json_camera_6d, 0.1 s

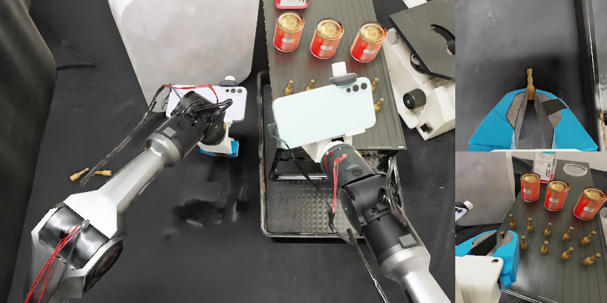R 126 -86 783, -17 -52 84, 98 -17 9, 18. L -7 2 946, 14 18 97, 98 10 -16, 10. Camera 886, 2 -40 -92
{"right": {"position": [0.126, -0.086, 0.783], "rotation": [-0.095, -0.835, -0.542, 0.981, -0.170, 0.089], "gripper": 0.018}, "left": {"position": [-0.007, 0.002, 0.946], "rotation": [0.124, -0.979, 0.163, 0.983, 0.098, -0.157], "gripper": 0.010}}

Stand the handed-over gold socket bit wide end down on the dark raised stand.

{"right": {"position": [0.127, -0.082, 0.774], "rotation": [-0.092, -0.833, -0.546, 0.981, -0.169, 0.093], "gripper": 0.019}, "left": {"position": [-0.008, 0.001, 0.938], "rotation": [0.124, -0.979, 0.163, 0.983, 0.098, -0.157], "gripper": 0.002}}
